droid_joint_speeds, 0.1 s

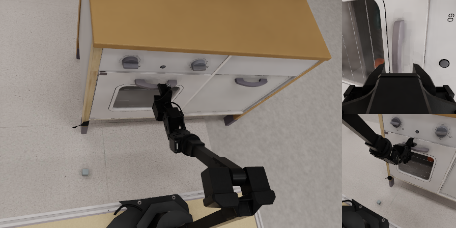R joints -5 8 50 -9 -34 -83, 367 -18 465, 92 -1 -40, 40 -3 92, 38. Camera 40 242 1112, 35 -37 -86, -16 -93 34

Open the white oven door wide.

[0.00, 0.26, -0.23, -0.02, 0.01, 0.05, 0.34]
